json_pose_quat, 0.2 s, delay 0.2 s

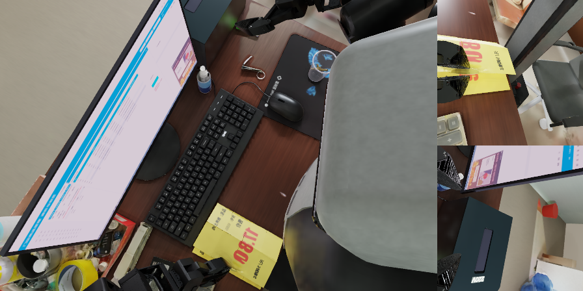R 380 -331 252, 79 22 -57, 26 -96 0, 92. L 108 219 67, -60 -38 -70, 3 87 -49, 8. Camera 201 90 889, 9 -17 -98, -88 -48 0
{"right": {"position": [0.380, -0.331, 0.252], "rotation": [0.061, -0.877, -0.119, -0.461], "gripper": 0.092}, "left": {"position": [0.108, 0.219, 0.067], "rotation": [0.305, -0.093, -0.918, 0.236], "gripper": 0.008}}

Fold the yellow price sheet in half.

{"left": {"position": [0.110, 0.225, 0.029], "rotation": [0.305, -0.089, -0.917, 0.240], "gripper": 0.000}}
